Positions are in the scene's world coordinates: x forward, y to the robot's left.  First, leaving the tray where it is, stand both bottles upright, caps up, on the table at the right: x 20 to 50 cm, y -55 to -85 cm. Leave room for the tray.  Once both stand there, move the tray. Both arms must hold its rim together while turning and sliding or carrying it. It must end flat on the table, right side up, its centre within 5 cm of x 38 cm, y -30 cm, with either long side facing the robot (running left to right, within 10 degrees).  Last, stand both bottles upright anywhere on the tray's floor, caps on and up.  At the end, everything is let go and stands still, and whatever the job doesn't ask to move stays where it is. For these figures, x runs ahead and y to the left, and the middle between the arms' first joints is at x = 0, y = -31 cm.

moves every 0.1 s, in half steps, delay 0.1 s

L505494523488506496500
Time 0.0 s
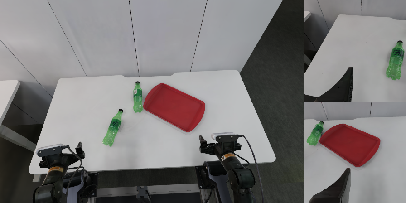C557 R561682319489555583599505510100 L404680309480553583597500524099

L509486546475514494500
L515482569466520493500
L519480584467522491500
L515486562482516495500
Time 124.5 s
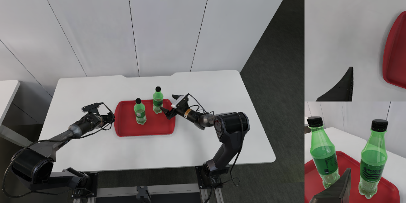C557 R514702378430526566568498573099 L425711353487589543592495538098

R506510495
R506510495
R506510495
R506510495
R506510495
R508510496
R508510496
R506510495
R506510495
R506510495
R506510495
R506510495
R506510495
R506510495
R506510495
R506510495
R505508493
R503506495
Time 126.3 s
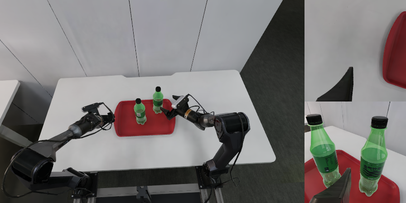C557 R515703378430528566568499573099 L425711353487589543592495538098

done
